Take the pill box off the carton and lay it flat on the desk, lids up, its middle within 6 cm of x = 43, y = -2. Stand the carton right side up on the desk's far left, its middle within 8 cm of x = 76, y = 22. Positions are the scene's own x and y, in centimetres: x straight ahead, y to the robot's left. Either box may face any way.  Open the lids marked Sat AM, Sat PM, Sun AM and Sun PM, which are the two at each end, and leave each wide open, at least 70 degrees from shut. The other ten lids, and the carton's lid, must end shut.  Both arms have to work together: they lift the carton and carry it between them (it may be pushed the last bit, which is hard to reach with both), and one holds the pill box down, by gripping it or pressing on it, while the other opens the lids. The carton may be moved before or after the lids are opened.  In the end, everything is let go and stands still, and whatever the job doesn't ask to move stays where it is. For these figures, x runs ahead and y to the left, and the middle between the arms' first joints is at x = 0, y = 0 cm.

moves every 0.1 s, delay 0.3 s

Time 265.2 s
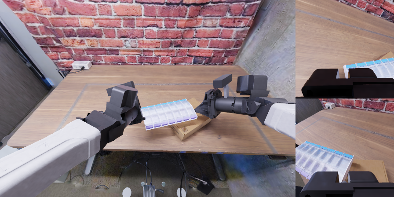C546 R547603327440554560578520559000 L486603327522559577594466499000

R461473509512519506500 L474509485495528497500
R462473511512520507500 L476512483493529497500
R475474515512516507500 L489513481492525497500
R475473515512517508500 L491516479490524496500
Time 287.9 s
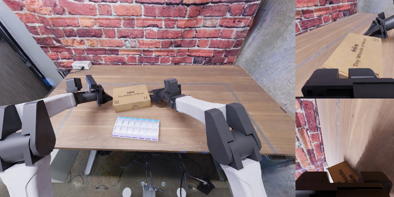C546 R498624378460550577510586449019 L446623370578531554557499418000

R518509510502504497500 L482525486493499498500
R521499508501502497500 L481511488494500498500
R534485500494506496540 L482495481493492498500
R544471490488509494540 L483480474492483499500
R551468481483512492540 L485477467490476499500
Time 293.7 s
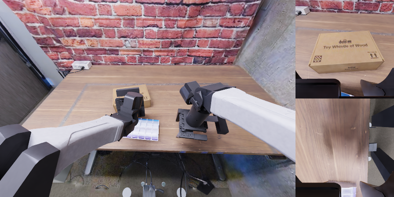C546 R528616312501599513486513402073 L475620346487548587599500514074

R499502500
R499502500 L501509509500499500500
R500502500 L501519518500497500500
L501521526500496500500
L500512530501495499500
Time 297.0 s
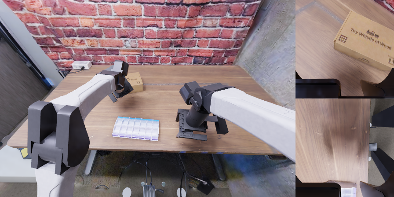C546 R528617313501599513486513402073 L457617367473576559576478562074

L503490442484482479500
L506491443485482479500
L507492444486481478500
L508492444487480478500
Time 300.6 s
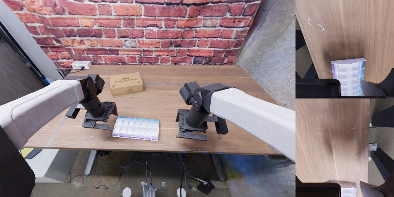C546 R528617312501599513486513402073 L457617323501599514513486598074

L500502500
L500502501
L500502500
L500502500
L488507508496500501500
L476512515491499501500
L474512515491499501500
L474518505489500501500
L480521494486501501500
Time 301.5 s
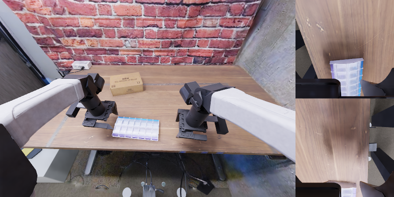C546 R528617312501599513486513402073 L456617327501599513512487599074

L487526492489502501500
L490532492492503501500
L494530490495503501500
L497531492497503501500
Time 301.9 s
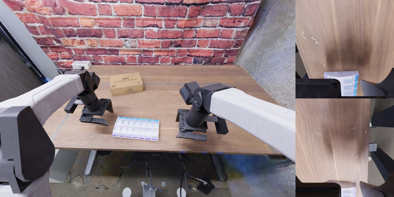C546 R528617312501599513486513402073 L449623332500600504508496600074

L499528497
L500524500
L502518501
L504514501
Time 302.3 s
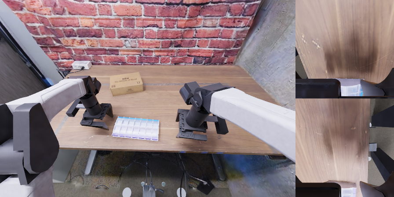C546 R528617312501599513486513402073 L448630329500600498509502600074

L506512500
L507510499
L517510497
L525510496
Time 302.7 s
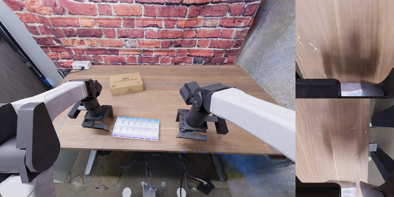C546 R528617312501599513486513402073 L448631329500600500509500600074

L530509496
L530508496
L527507497
L526506497
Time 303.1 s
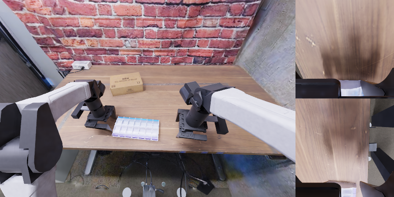C546 R528617312501599513486513402073 L455632328500600499512501599074

L526505497
L526505497
L525505497
L524505497
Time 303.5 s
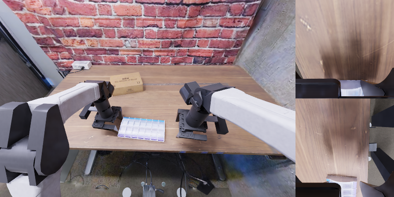C546 R528617312501599513486513402073 L461633327499600498512502599074

L522505498
L522505498
L521505498
L521505499
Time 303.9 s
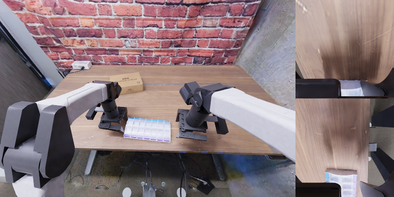C546 R528617312501599513486513402073 L468633327499600499511502599074

L520504499
L519504500
L514504501
L510504502
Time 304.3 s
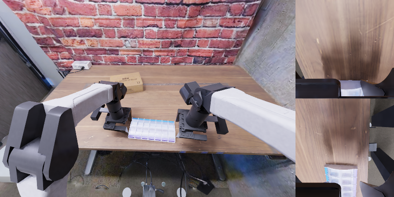C546 R528617312501599513486513402073 L473633326499600499511502599074

L502499503
L496494503
L496485503
L498477501
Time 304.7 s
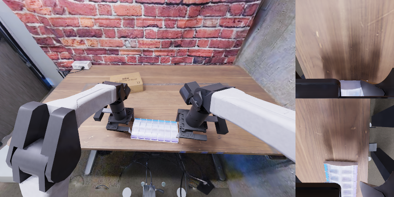C546 R528617312501599513486513402073 L475633325498600499511501599074

L501470500
L503467496
L507474493
L510482490
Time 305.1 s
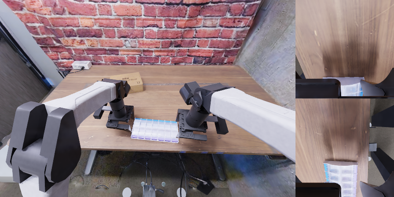C546 R528617312501599513486513402073 L476628328499600501511499599074

L510488490
L512491490
L512491492
L512493494
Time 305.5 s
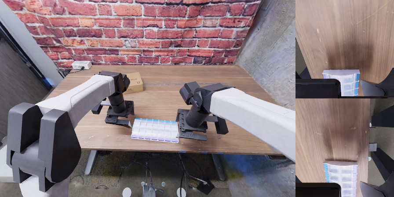C546 R528617312501599513486513402073 L477622328499600501511499599074

L511493495
L510494495
L507497495
L505498495
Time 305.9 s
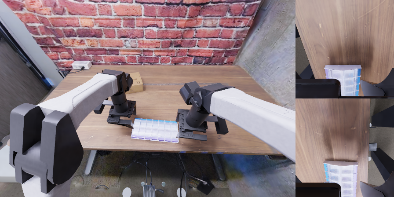C546 R528617312501599513486513402073 L480620327499600501511499599074

L503499495
L503499496
L503500496
L503500496
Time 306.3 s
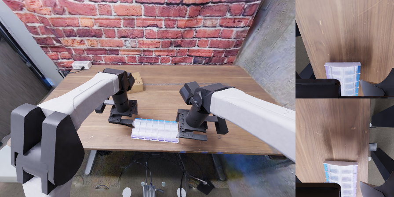C546 R528617312501599513486513402073 L481620327499600501511499599074

L503500496
L503500497
L501500498
hold
hold
